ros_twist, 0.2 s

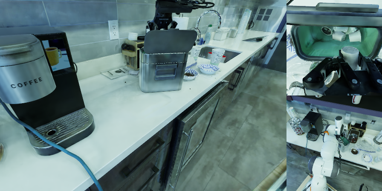R 677 154 256, 18 -7 -98, 31 95 -1, 34. Camera 98 576 399, 73 -42 -54, -49 -87 2

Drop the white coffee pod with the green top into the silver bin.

twist: {linear: {x: -0.006, y: -0.025, z: -0.005}, angular: {x: 0.00, y: -0.01, z: -0.01}}
gripper: {position: 0.000}
